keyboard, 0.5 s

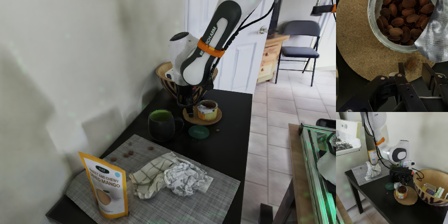R 80 493 746, 15 98 12, -5 13 -99, 32. Camera 531, -2 55 84, 100 4 0

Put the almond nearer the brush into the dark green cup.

> d2 f11 w1 x3
